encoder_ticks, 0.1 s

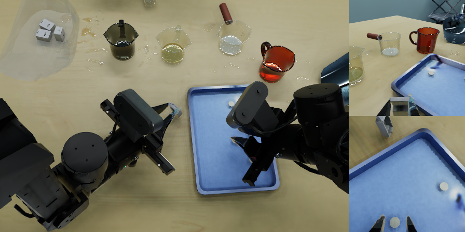R joints 22 73 28 -6 -22 -27, 257 -132 37, 38 57 -73, 82 -57 -1, 20. L joints -46 115 23 86 1 0, 294 -5 54, 68 -72 -12, -73 -69 0, 17. Camera 2 12 711, 40 -4 -92, 0 -100 4
2295,2883,2371,1980,1797,1744,20,1529,3353,2306,3025,2055,2049,17

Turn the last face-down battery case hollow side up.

2295,2883,2371,1980,1797,1744,20,1528,3370,2297,3053,2053,2049,2
